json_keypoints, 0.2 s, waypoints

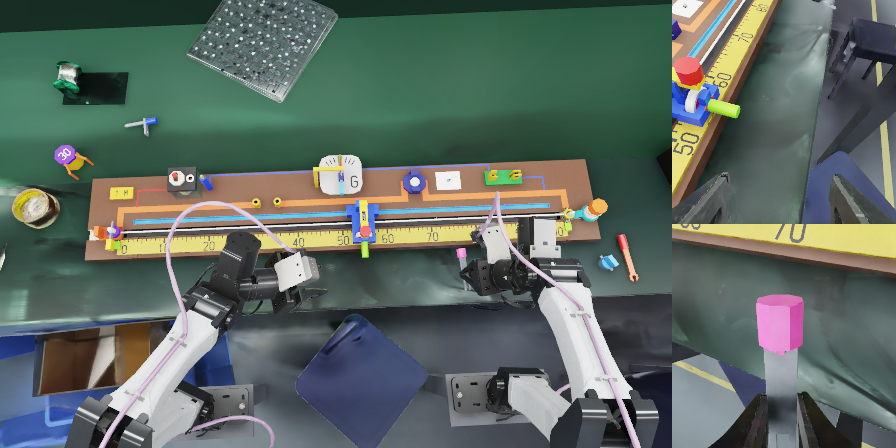R 236 -251 110, 19 43 -88, 20 -90 -39, 13. L 231 55 161, 11 -86 -50, -97 -20 13, 46. Camera 81 24 1084, 27 -1 -96, -5 -100 0
{"right": {"points": [213.5, -302.5, 216.2, 233.1, -236.2, 116.7, 239.9, -266.3, 103.6]}, "left": {"points": [218.4, 158.4, 220.6, 199.1, 48.5, 165.3, 263.3, 61.6, 156.4]}}

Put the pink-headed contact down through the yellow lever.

{"right": {"points": [219.3, -280.1, 210.1, 233.6, -206.7, 115.7, 242.5, -222.4, 107.0]}, "left": {"points": [219.5, 156.4, 223.4, 204.7, 44.9, 170.2, 269.3, 58.4, 165.0]}}
